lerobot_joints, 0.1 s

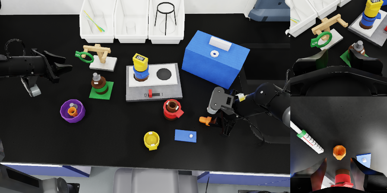R joints 4 87 -44 31 47 -86, 265 -198 60, 15 37 -92, -94 34 -1, 50. L joints 27 101 -73 -56 65 -81, 408 326 166, 54 -58 -61, -74 -68 0, 41. Camera -9 4 697, 48 6 -87, 4 -100 -4
{"right_j1.pos": 4.4, "right_j2.pos": 87.2, "right_j3.pos": -44.4, "right_j4.pos": 30.7, "right_j5.pos": 46.9, "right_j6.pos": -85.9, "right_grip.pos": 58, "left_j1.pos": 27.2, "left_j2.pos": 100.9, "left_j3.pos": -73.1, "left_j4.pos": -56.0, "left_j5.pos": 64.6, "left_j6.pos": -80.9, "left_grip.pos": 48}

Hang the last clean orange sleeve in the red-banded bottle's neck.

{"right_j1.pos": 4.2, "right_j2.pos": 87.1, "right_j3.pos": -43.8, "right_j4.pos": 31.1, "right_j5.pos": 46.2, "right_j6.pos": -86.2, "right_grip.pos": 58, "left_j1.pos": 27.2, "left_j2.pos": 100.9, "left_j3.pos": -73.1, "left_j4.pos": -56.0, "left_j5.pos": 64.6, "left_j6.pos": -80.9, "left_grip.pos": 49}
